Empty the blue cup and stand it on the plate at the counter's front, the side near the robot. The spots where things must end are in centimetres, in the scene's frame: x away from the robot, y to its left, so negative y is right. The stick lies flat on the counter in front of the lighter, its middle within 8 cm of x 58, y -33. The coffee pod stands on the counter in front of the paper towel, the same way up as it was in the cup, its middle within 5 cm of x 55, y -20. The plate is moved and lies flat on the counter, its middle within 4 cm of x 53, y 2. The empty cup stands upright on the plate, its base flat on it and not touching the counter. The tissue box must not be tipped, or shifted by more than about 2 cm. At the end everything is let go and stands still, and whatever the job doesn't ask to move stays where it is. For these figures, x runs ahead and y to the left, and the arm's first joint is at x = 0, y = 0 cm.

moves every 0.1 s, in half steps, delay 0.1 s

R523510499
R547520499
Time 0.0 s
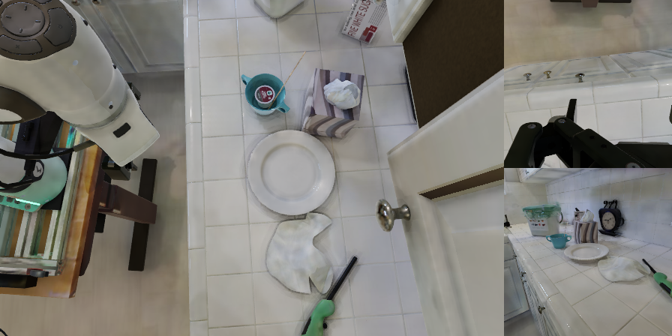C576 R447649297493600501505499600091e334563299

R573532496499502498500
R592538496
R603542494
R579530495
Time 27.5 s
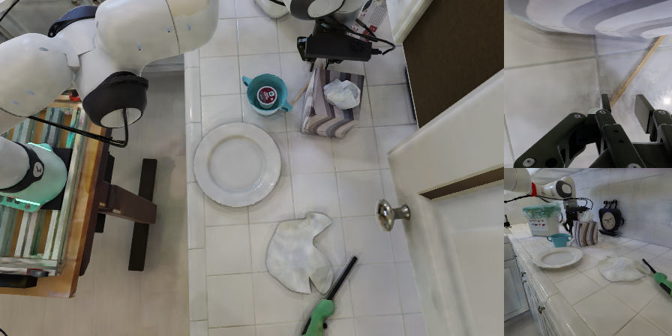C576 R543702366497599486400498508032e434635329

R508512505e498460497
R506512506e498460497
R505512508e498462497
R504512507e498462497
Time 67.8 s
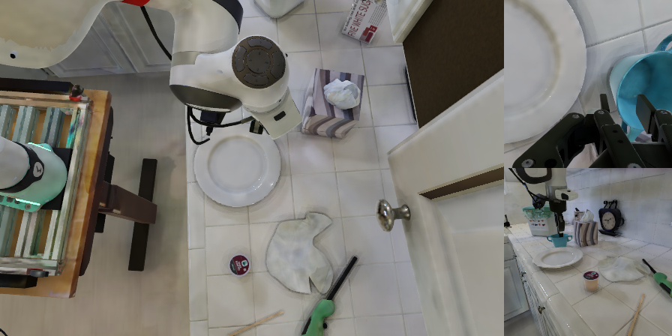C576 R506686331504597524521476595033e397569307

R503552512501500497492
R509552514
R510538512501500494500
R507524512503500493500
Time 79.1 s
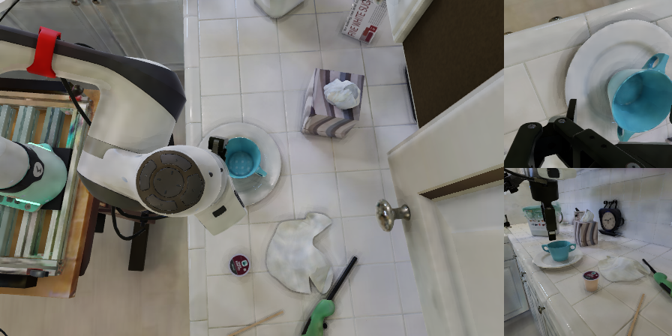C576 R483674289505597524520476595091e372560293

hold
hold
hold
hold
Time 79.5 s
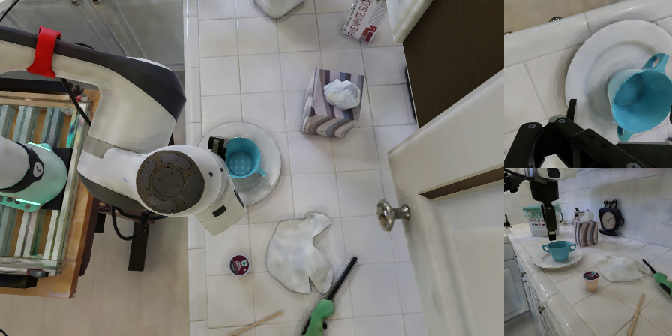C576 R483674289505597524520476595091e372560293

hold
hold
hold
hold
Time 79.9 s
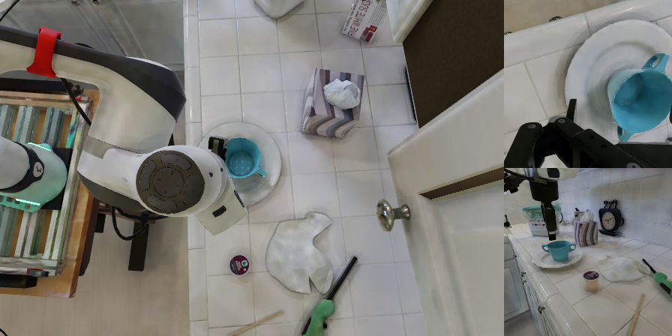C576 R483674289505597524520476595091e372560293

hold
hold
hold
hold
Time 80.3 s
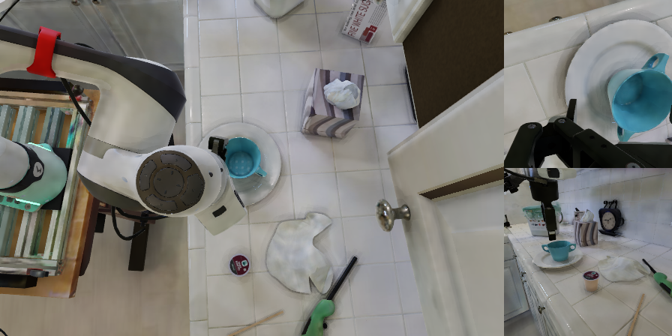C576 R483674289505597524520476595091e372560293

done
